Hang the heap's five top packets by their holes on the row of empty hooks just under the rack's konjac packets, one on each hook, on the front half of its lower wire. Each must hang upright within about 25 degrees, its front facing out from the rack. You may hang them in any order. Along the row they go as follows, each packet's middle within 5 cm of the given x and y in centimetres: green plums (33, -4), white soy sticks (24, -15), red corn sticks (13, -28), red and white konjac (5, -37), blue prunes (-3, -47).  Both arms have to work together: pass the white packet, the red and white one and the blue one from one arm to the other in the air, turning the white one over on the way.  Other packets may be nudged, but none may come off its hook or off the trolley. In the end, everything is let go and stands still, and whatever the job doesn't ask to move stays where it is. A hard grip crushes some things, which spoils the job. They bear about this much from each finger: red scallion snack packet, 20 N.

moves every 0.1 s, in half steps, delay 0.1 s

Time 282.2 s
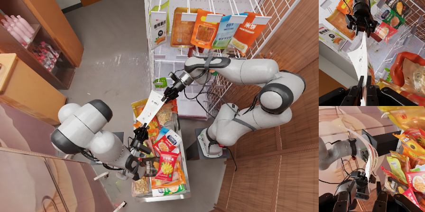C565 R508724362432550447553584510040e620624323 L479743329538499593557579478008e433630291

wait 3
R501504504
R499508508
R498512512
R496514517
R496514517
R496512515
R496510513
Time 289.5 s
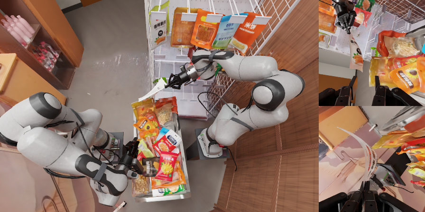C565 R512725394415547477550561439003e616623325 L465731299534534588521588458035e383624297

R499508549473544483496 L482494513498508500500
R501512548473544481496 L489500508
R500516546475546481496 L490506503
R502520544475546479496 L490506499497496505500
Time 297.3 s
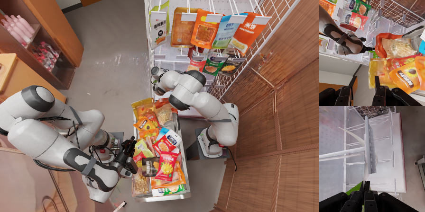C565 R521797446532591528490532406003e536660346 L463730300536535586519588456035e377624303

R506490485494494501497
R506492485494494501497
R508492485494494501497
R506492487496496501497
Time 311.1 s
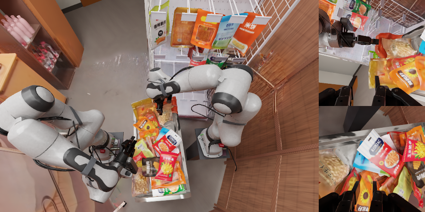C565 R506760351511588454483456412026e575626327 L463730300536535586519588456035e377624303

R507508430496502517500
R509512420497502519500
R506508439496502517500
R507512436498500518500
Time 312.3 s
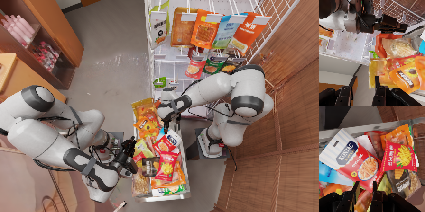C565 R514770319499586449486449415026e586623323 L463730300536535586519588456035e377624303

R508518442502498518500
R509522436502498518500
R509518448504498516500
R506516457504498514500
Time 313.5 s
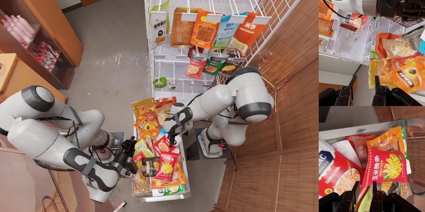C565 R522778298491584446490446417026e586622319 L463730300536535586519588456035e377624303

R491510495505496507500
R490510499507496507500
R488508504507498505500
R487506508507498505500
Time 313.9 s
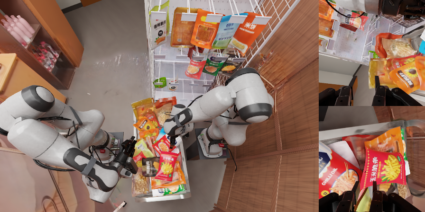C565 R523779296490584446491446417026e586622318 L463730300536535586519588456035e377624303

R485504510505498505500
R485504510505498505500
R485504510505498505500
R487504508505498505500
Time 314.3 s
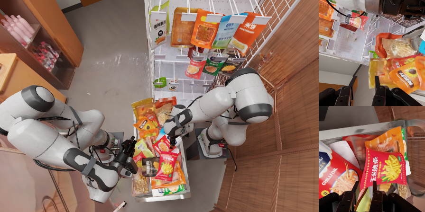C565 R523779296489584447491446416026e585622318 L463730300536535586519588456035e377624303

R489502506
R488502504
R490500503
R492500503
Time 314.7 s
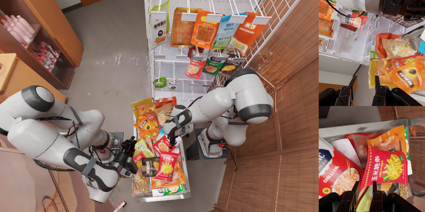C565 R522779296488585449493448415026e585622318 L463730300536535586519588456035e377624303

R496500503
hold
hold
hold
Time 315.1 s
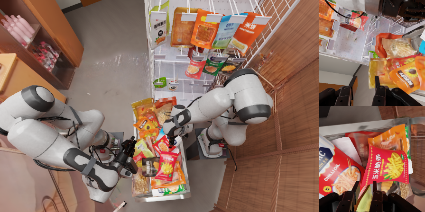C565 R521779297488585449493448415026e584623317 L463730300536535586519588456035e377624303

hold
R522512487492498501500
R545526476484498500500
R568540464478496501500
R582550463474496500500
R572552468478496499500
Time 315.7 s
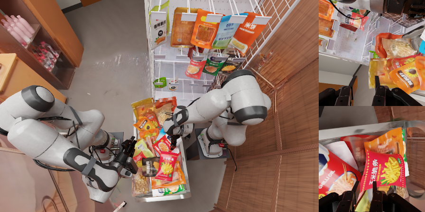C565 R527784292487580442495441419026e579624316 L463730300536535586519588456035e377624303

R559550474480498501500
R536536485486498500500
R520534485492500499500
R504530485
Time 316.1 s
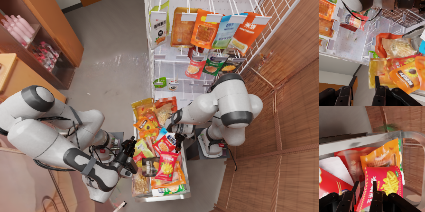C565 R534789289488576437495436424026e570626314 L463730300536535586519588456035e377624303

R496522486
R497522480
R501520478
R503518475
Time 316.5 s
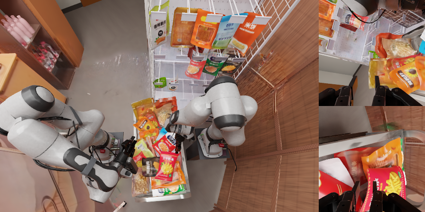C565 R534793288487576436495435424026e565629312 L463730300536535586519588456035e377624303

R503514479
R503512479
R501512480
R501514480
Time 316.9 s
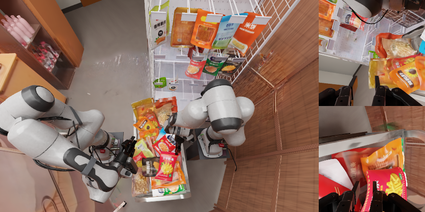C565 R534795286487576436495435424026e561631310 L463730300536535586519588456035e377624303

R503514479
R504512483
R504508487
R505504489
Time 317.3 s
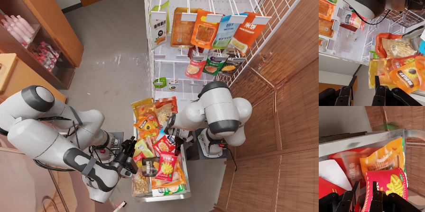C565 R533797285487576436495435424026e559632309 L463730300536535586519588456035e377624303

R503500492
R505498491
R503498494
R503498495
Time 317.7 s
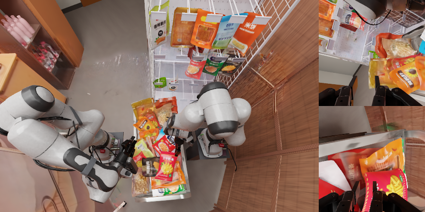C565 R534797284488576436495435424026e558632308 L463730300536535586519588456035e377624303

hold
hold
hold
hold
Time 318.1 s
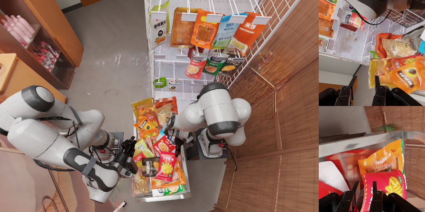C565 R534797283488575435496434425026e558632308 L463730300536535586519588456035e377624303

hold
hold
hold
hold
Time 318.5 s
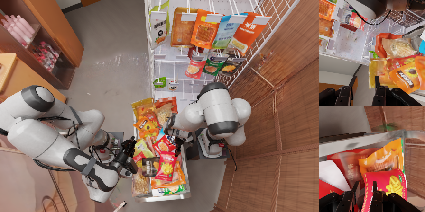C565 R533797284488575435495434425026e558632308 L463730300536535586519588456035e377624303

hold
R502498500500500500475
R502498500500500500475
R502498500500500500478
R500498500500500500488
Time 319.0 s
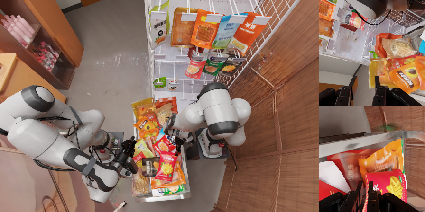C565 R534797284488575435495434425005e558632308 L463730300536535586519588456035e377624303

hold
hold
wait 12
R502496500
R502492500
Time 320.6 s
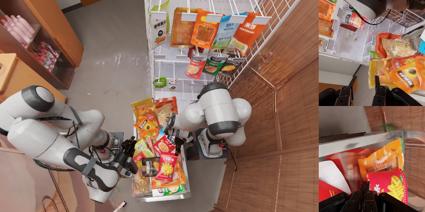C565 R534797283488575435495434425002e559632308 L463730300536535586519588456035e377624303

R500484502500502500498
R500474502
R493464505500504498498
R485456510
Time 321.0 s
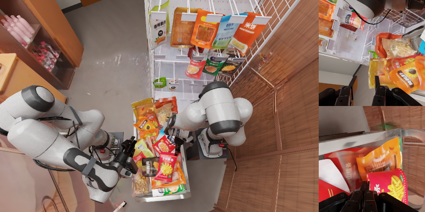C565 R533794283487574434494433426002e562630309 L463730300536535586519588456035e377624303

R474444514502504498498
R466436517502504500498
R458426518502506500498
R454418520502506502498
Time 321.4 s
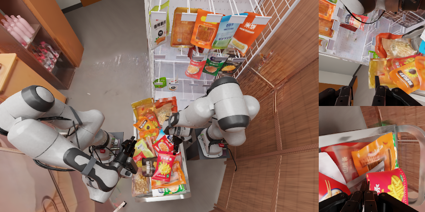C565 R527787284487574434492433426002e570627312 L463730300536535586519588456035e377624303

R468438519
R484460516
R498482514
R506498513
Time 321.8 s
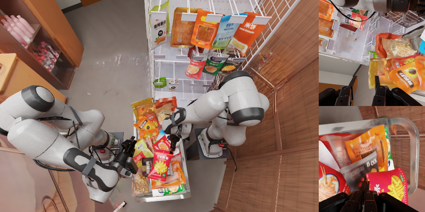C565 R522779285485574434492433427002e579624316 L463730300536535586519588456035e377624303

R506504513
R504506514
R502504512
R501502506
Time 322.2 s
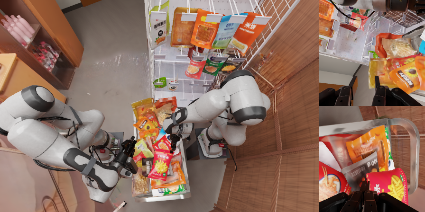C565 R523779286485574435491433426002e581623316 L463730300536535586519588456035e377624303

hold
hold
hold
hold
R500496526495494507498 L511522490497502508500
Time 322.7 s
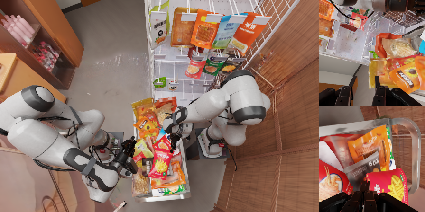C565 R523779287485575435491434426002e581623317 L463730300536535586519588456035e377624303

R496490557492486513498 L524544481494504517500
R493484582487482520498 L533564473493504525500
R489484568487486520498 L529556478497504521500
R486480573489486522498 L533564477495504523500
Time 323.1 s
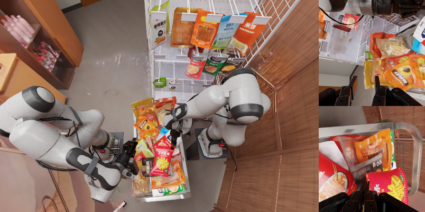C565 R524778294486573433498433426002e581623319 L465735299536541584512587452035e379624302

R490478572491482523498 L537574475493506523500
R489476580492478527498 L543584472489508526500
R489480564491484523498 L533568479493506521500
R491476570495486523498 L532572483491508521500
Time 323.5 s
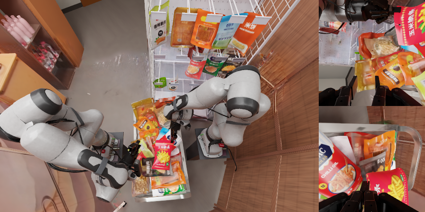C565 R524776305485571431509431428002e582623323 L469744296536548580502585448035e387622298

R498476573497484525498 L534578483489510522500
R501470583500482526498 L538586485487512522500
R497472565497486523498 L529570490490508517500
R501468566501486524498 L527576494490508517500
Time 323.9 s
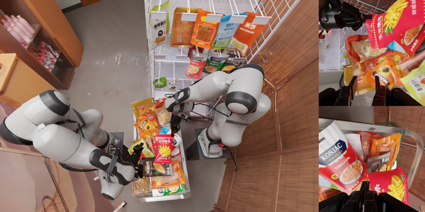C565 R525773316484570431520434428002e585623326 L474753294536556575491581443035e395622296

R506466570504486526498 L529582492487512520500
R509460582506484527498 L535592491485514520500
R505464564503488524498 L526576496488508518500
R509462565505490524498 L524580499488508518500
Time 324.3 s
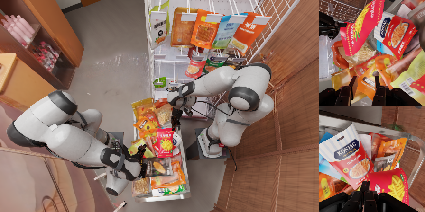C565 R527770327481572433530439426002e590623328 L478762293536564568481576438035e403622295

R515462567509488525498 L527586494485508520500
R523458578514486526498 L535596491483510521500
R514464561511490523498 L529580494486506518500
R519464564513492520498 L531584494486504518500
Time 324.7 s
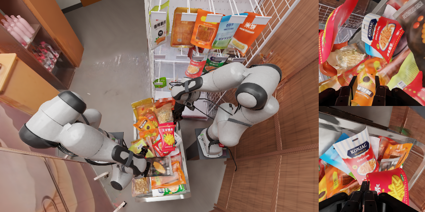C565 R530765339478575438540449424002e600622328 L482773292535573559471568433035e413623295

R525466567517492520498e566502481 L533590489485506520500
R535468576521490521498e569504472 L539600487481508523500
R526474559517492518498 L529584492487504520500
R530476556520492515498 L520566499492500515500
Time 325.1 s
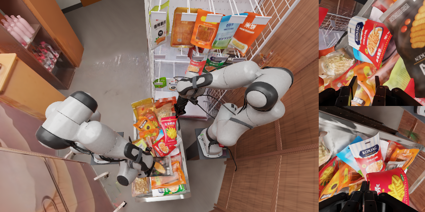C565 R534761348475578443545458421002e608622326 L485780291532579552463561430035e422625295

R536480556522490513498 L510546501497498508500
R543480565528490512498 L508532499
R533484548520492511498 L504524499
R537486549521492509498 L504522501
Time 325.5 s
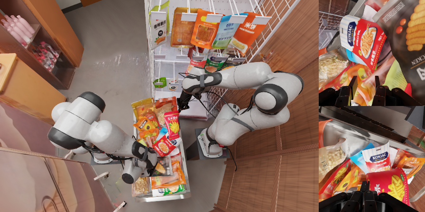C565 R539758359473583452549469418002e616623322 L487785290529582550461558428035e429627295

R544488553523490505498 L502520502
R553492563527490502498 L500516502
R541494547520492501498 L500512500
R545498548520492497498 L500504498
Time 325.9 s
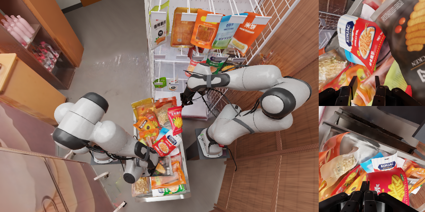C565 R545756368473589462551480416002e622624317 L487787291527582550460557429035e432628295

R551504551521490493498
R561508560525490489498 L500494498
R546510544517492492498e481496482 L500494500
R548514544516494488498e474492487 L500494502
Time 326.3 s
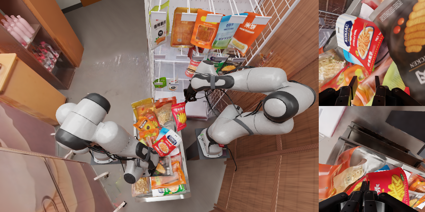C565 R554755378478594474552489415002e623625312 L487788290527582550461557428035e433629295

R555520549518494483498 L501494504
R567526559521492479498 L501494504
R552524541514494484498 L501494504
R554532541513498480498 L501494504
